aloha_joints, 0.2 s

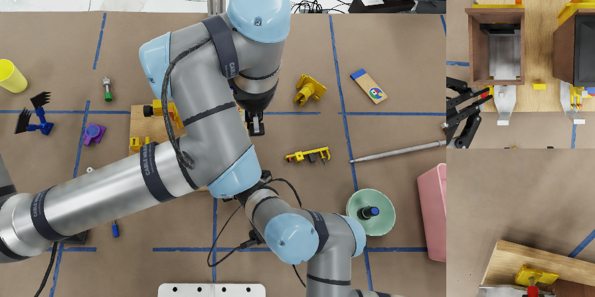R joints 12 -65 102 -62 66 235, 381 -60 72, 56 25 -79, -40 92 0, 13. L joints -33 -157 -82 -77 -113 -161, 462 -87 224, 0 -7 -100, 100 6 0, 41. Camera 187 -18 796, 35 -1 -94, 0 -100 1
[-0.575, -2.744, -1.434, -1.336, -1.979, -2.813, 0.46, 0.204, -1.133, 1.778, -1.083, 1.154, 4.108, 0.15]

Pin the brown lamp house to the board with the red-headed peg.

[-0.575, -2.743, -1.434, -1.336, -1.979, -2.813, 0.46, 0.204, -1.132, 1.769, -1.076, 1.155, 4.108, 0.00]
